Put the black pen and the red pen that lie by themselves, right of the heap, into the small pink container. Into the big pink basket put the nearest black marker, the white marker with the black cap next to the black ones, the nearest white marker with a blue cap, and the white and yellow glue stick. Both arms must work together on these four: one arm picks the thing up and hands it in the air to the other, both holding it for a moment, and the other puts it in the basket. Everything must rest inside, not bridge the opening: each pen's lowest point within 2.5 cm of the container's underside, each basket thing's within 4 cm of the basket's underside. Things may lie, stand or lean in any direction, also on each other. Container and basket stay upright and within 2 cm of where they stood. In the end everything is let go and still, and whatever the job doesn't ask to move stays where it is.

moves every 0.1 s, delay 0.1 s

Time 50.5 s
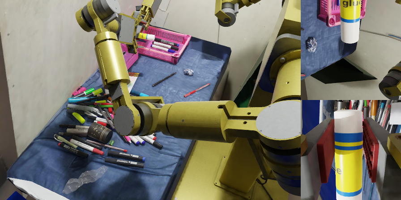C548 R482661478460556427514582556021e581649526 L490651470540560569514421560082e486627347

R521553528523501490500e503504503
R526557538527502489500e505506503
R529554546529503489500e506507503
R530544552530505490514e506507503
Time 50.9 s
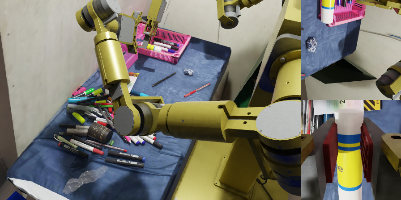C548 R492684493470584455527553580016e582650528 L490651470540560569514421560082e486627347

R529533553529506492500e506507503
R526522549526505494496e505506502
R521511542522504495489e503504502
R515505530517504497491e502502501
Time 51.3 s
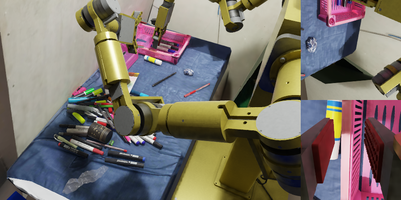C548 R504697516478598496538512592020e585653529 L490651470540560569514421560082e486627347

R508501517510502499500e502503501
R500500500500500500500
R500500500500500500500
R502500504
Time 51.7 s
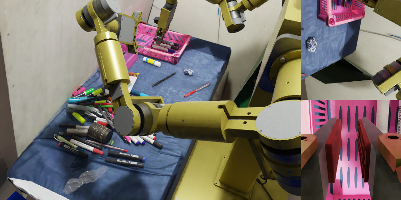C548 R507698522480598508541501591014e585653529 L490651470540560569514421560082e486627347

hold
hold
hold
R498501495501501499537 L498500496
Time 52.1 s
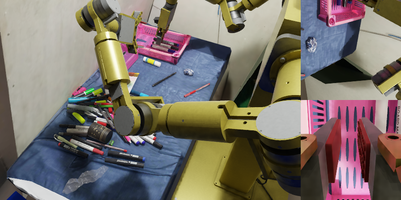C548 R507698522480598508541500591014e585653529 L490651470540560569514421560082e486627347

R495501490502502498537 L497500492
R493501488501502498526 L496500492
R493501488501502498508 L496500492
R494501488502501498500 L496500492
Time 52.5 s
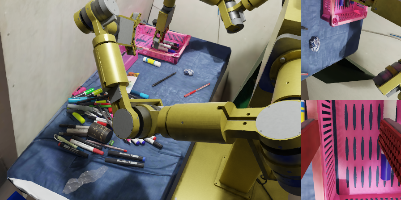C548 R505699519484598511543497590050e582652526 L489651467540560569515422560082e485628345

R494501488502501498500 L496500492
R494501489502502498500e490488496 L497500492
R494500489502502498500e490487498 L497500492
R497500495 L498500495
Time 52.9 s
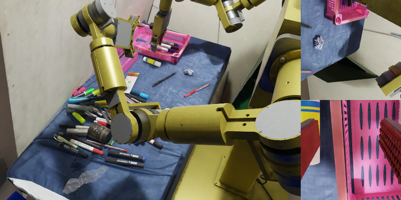C548 R503700514487598515546493589050e578648522 L487651463540560569515422560082e485629342

R497500494501501499500 L498500496e503505502
R496501492 L497500495e503506502
R496500492501501499500 L498500496
R496500494501501498500e493487501 L498500496
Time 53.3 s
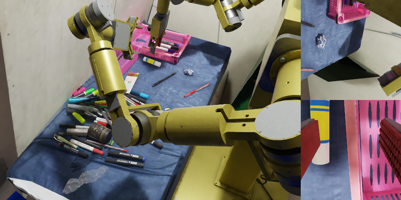C548 R502700511489598516547490588050e575645520 L487651461540560569514422560082e485631342

R496500493501501498500e493486503 L498500495
R497500495 L498500495
R497500495 L499500496
R497500496501501499500 L499500497
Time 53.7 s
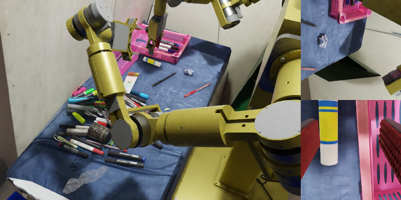C548 R500700509491598518548488587050e572641519 L486651459540560569514422560082e485631340

R498500496 L499500497
R498500495e496492501 L499500497
R498501496500501499500e496491502 L498500498
R498500498 L499500498
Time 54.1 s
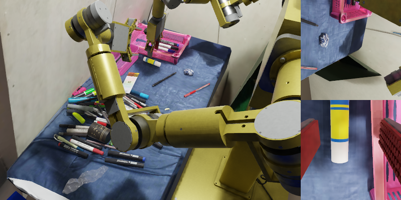C548 R499700506493598519548487587050e571639518 L485651458540560569515422560082e485632340

R498499497 L499500498
R499499498501501500500 L499500498e503503504
R499500498 Le503504504
R499501497 L500499500
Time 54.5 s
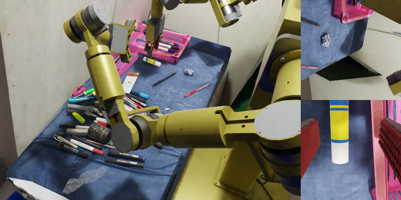C548 R499700505494598520549486586050e570637517 L485651457540560569514422560082e485632339

R499500498 L499500499
R499500498e497493500 L499500498
R498500498500500499500e497492500
R499500499 L500500499
